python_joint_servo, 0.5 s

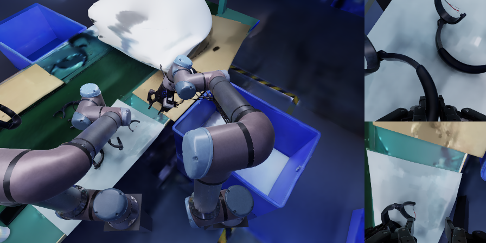R joints 100 -80 103 -107 -60 -150, 453 102 193, -19 49 -85, -40 -83 -39, 50. L joints 86 -91 128 -120 -88 3, 388 360 87, -10 3 -99, 12 99 2, 21. Camera -146 -21 1048, 52 -2 -85, -3 -100 0
right.servo_j([1.741, -1.391, 1.805, -1.868, -1.041, -2.623])
right.gripper.move(0.050)
left.servo_j([1.493, -1.589, 2.228, -2.100, -1.543, 0.049])
left.gripper.move(0.021)

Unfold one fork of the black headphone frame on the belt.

right.servo_j([1.893, -1.293, 1.734, -1.987, -1.029, -2.446])
left.servo_j([1.487, -1.544, 2.248, -2.506, -1.629, -0.761])
left.gripper.move(0.000)
